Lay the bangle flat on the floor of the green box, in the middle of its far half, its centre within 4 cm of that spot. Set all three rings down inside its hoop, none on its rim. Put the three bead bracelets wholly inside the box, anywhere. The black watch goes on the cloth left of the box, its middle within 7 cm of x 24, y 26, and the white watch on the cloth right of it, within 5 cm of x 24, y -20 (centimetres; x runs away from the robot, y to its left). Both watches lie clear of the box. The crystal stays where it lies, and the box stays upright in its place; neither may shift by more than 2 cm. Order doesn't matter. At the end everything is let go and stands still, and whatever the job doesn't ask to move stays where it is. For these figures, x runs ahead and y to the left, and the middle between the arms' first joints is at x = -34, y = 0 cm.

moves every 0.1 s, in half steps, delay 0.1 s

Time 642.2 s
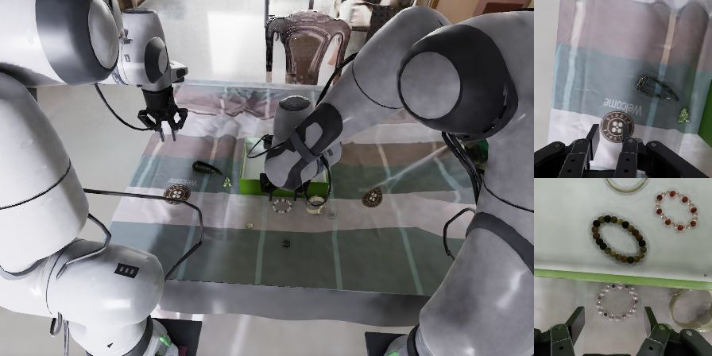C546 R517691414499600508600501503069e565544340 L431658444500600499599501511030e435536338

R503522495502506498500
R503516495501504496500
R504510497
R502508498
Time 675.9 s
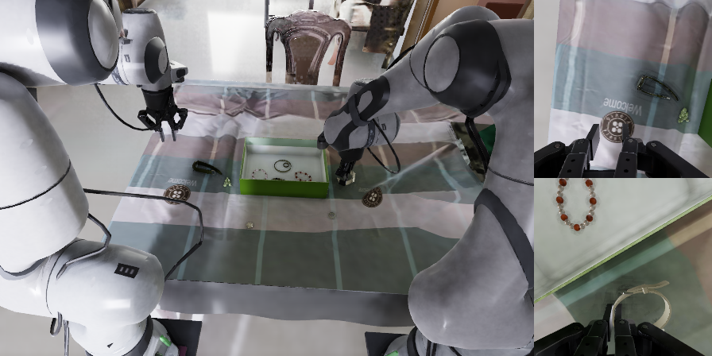C546 R568697438501600497555502584006e583551354 L431658444500600500599500511030e435536338

R496508513506494501494
R496506513506494501494
R496504511504496501494
R496504511504496501494
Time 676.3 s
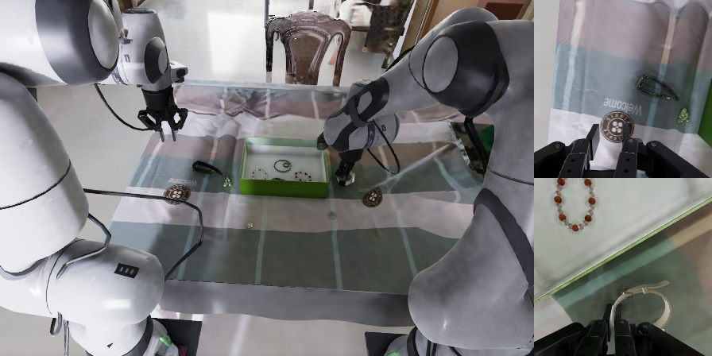C546 R568697438501600498554502584006e583551355 L431658444500600500599500511030e435536338

R496504511504496501494
R496504509504496501494
R497504507
R498502502
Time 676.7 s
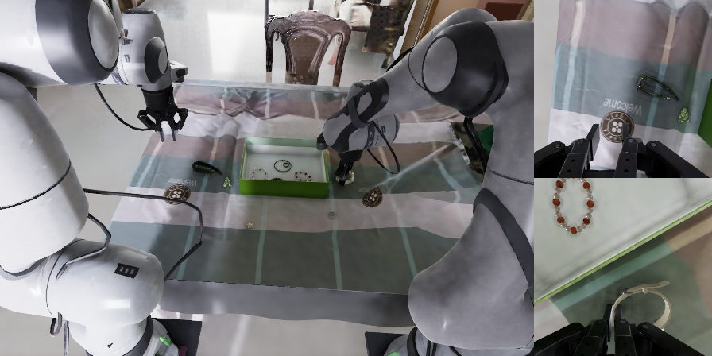C546 R567698439500600499553501584006e583552355 L431658444500600500599500511030e435536338

hold
hold
hold
R500498500500500500533
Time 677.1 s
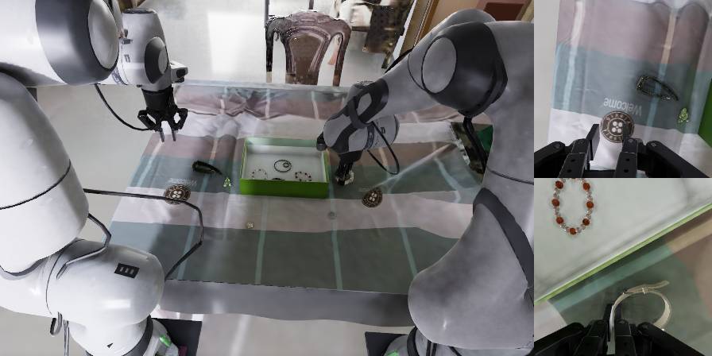C546 R567698439500600500553500585006e583552355 L431658444500600500599500511030e435536338

R500498500500500500533
R500478500500500500532
R500458498500500500523
R498428488500506500514
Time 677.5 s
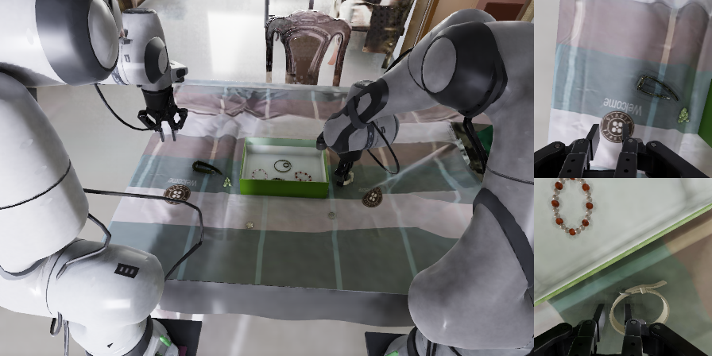C546 R567698440500600500553500585030e583551355 L431658444500600500599500511030e435536338

R495404474498512500505
R492402457496528501500
R487408439496544501500
R484424424494554501500
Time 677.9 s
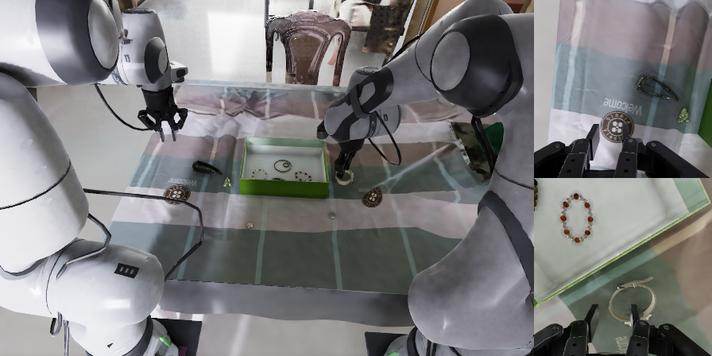C546 R567687441500600502557498582040e583547349 L431658444500600500599500511030e435536338

R480438414494558501500
R477452409494560501500
R478460404496560501500
R478472402496560501500
